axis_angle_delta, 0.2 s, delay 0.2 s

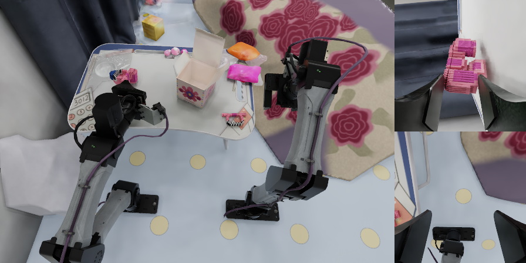R 277 -269 37, 48 2 -88, 1 -100 -2, 87. L 290 222 64, 96 -16 -24, -25 1 -97, 47. Camera -171 -14 638, 49 1 -87, 5 -100 2

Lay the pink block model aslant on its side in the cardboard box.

right position: 0.0 0.0 0.0
left position: 0.1 0.0 2.3; rotation: 0.04 -1.00 -0.05 0.1; gripper: 0.2
